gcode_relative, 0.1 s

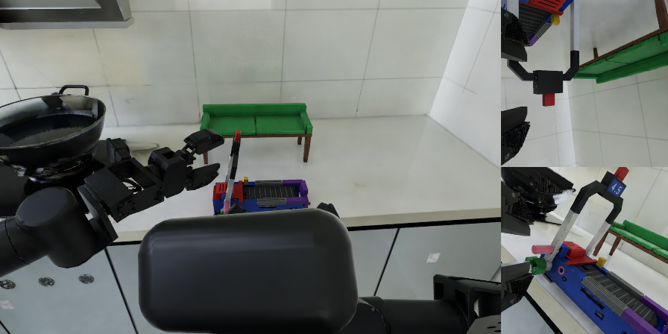R 452 4 77, 88 42 -24, -2 -48 -88, 32. L 530 41 202, 67 -73 -14, -1 -19 98, 55. Camera -67 20 562, 83 -7 -55, -8 -100 0

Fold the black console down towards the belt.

T1 G91 G1 X0.0 Y0.0 Z0.0 A0.0 B0.0 C0.0 S32.7
T2 G91 G1 X4.3 Y-3.0 Z-0.8 A0.0 B0.0 C0.0 S56.1
